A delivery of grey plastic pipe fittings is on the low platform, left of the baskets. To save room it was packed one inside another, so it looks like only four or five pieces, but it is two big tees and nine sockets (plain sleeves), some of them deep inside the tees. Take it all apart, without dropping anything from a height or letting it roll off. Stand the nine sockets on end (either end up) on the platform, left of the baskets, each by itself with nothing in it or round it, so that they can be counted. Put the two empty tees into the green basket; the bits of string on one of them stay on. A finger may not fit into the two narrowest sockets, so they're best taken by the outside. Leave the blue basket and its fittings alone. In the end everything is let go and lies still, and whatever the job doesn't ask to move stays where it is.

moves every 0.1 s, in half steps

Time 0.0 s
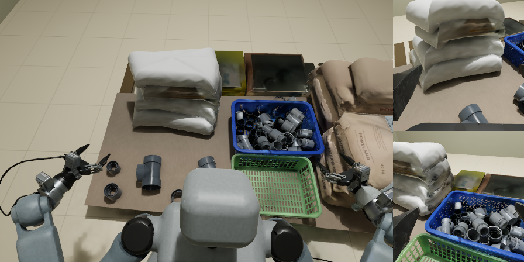C558 R627699347469527591594498533102e612717207 L406701357542527586590499456101e403708213

R489508505495498489500
R476516510490494478500
R462522514488490468500e521426486
R458526513486488462500e523410484
R451536512482484459500
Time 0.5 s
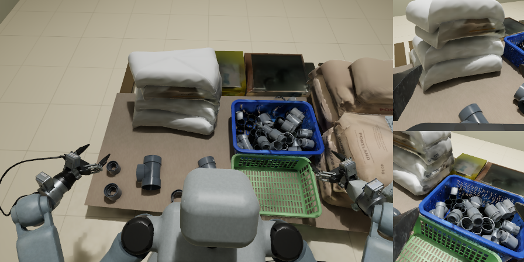C558 R620704350471542586589479540102e617706205 L406701357542527586590499456101e403708213

R448536515481480455500
R444536514483478455500e540422519
R444536514483476457500e538418521
R445544512483474457500
R443544510484472459500
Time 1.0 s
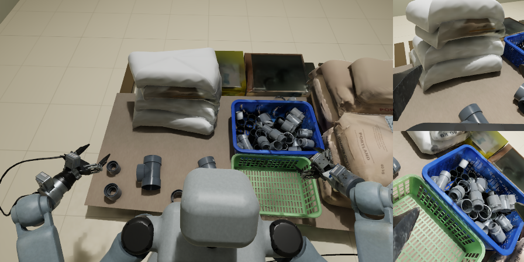C558 R608714354477565572566456561102e627690212 L406701357542527586590499456101e403708213

R438544509484468461500
R438544509486466460500
R440546507486466462500
R439548505487464464500
R439550503487462466500
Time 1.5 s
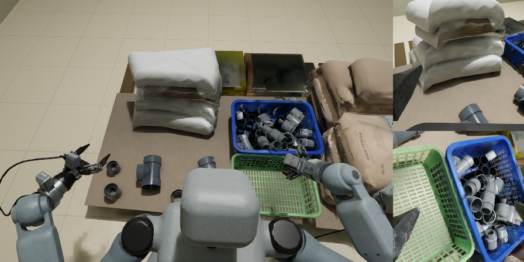C558 R594726356483580557527448581102e640682231 L406701357542527586590499456101e403708213

R437552503488462468500e554516608
R436556501488460470500e548526616
R432554500489458474500
R434556498491456473500
R433560496491456473500
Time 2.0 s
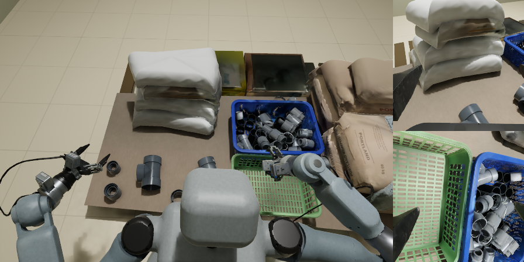C558 R579739357488589545483454587102e650686258 L406701357542527586590499456101e403708213

R434564492492456475500
R434568490492454477500
R433570486492452477500
R432572484493452479500
R432574484495452481500e484492603
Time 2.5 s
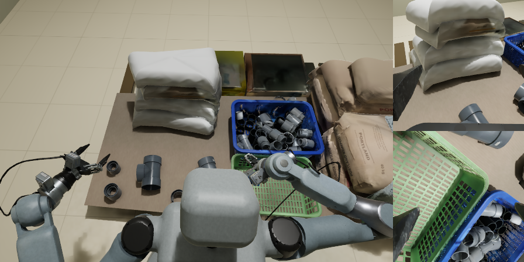C558 R563756355490593536441465573102e650691287 L406701357542527586590499456101e403708213

R434576482497452480500e478480602
R437578481501450479500
R435578477501450481500
R434582473502452483500
R435584473502452483500e445492611
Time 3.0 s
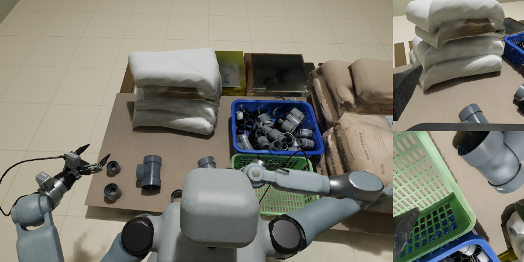C558 R546775352490593535411476539102e641692313 L406701357542527586590499456101e403708213

R436586468504452483500e432484616
R444584475508452482500
R441588469508452482500
R440592468510452483500e387512611
R443590463512456483500e370510607
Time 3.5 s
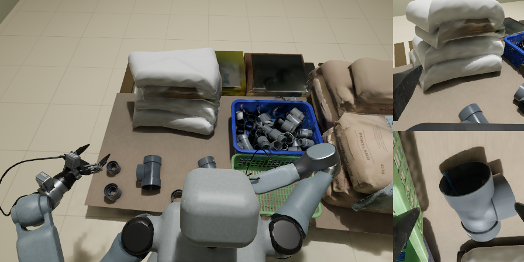C558 R529796346488591540401489496102e619694340 L406701357542527586590499456101e403708213

R451586469516456482500
R457582476513464484500
R467578482509474487500e396534545
R481556499504486493500e429518528
R494540508501494496500
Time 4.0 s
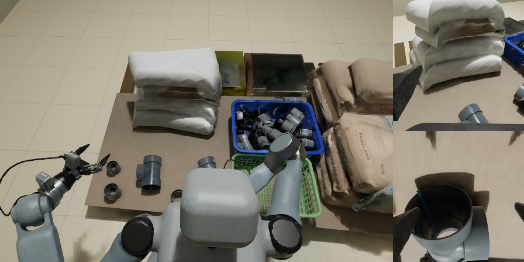C558 R520812343486588545404500471102e594700353 L406701357542527586590499456101e403708213

R500520510
R499508502
hold
hold
hold
R484510512507500502460
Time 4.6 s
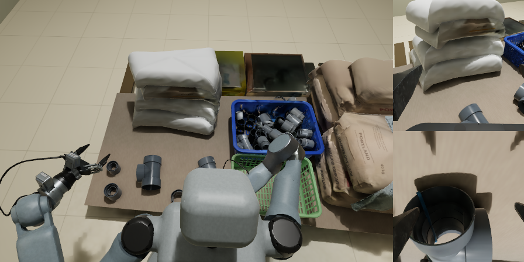C558 R519814344486588546404500471097e593702353 L406701357542527586590499456101e403708213

R472520528514502505460
R478528536516502504460
R489532538517500504472
R495532538517500504484
R496534534517500502493e500548485
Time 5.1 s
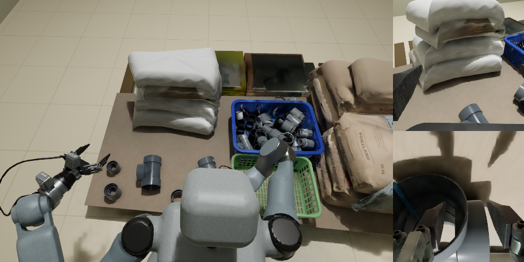C558 R514820353482579558404500471047e587709354 L406701357542527586590499456101e403708213

R497526530515502502500e508548484
R499524521509502502500
R499512513504502501460
R501504506502500500460
R500500502502500500465
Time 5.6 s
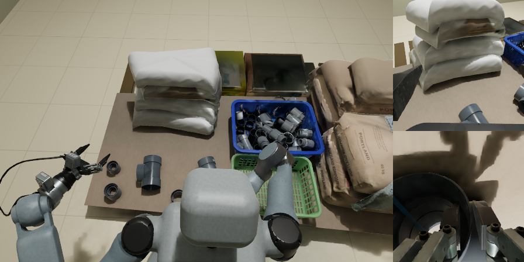C558 R513824356482576563404501472013e587715352 L406701357542527586590499456101e403708213

R499500502500500500485
R498500500500500502491e507504496
R498500500500500502491
R500500500500500500491
R499488478493500498491
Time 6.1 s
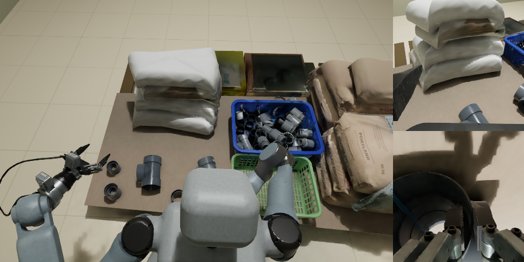C558 R513824356482576562404501472010e588715352 L406701357542527586590499456101e403708213

R495476456484500496491
R492466444478500495491
R489462447478500495491
R484454469474504494491
R477446489467508494491
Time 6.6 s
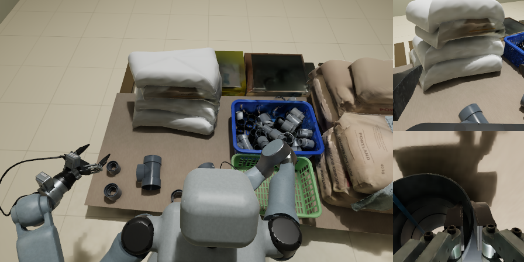C558 R512817344490589543403501474010e589709353 L406701357542527586590499456101e403708213

R469442518468512496491e493420520
R466442535468514496491e483412523
R469446551470514495491
R469448559470516497491
R470454561470520497491e491454506
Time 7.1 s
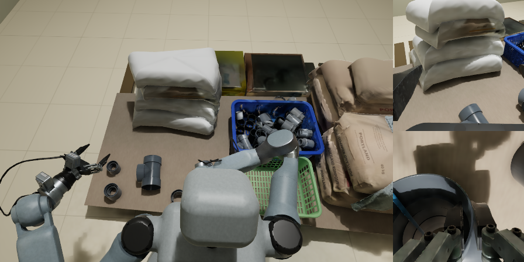C558 R506805348499599511401500486010e588696356 L406701357542527586590499456101e403708213

R473456565471522499491e480454509
R474460570475522500491
R478464569475526498491
R479470565473528500491
R481474565474528502491e477484506
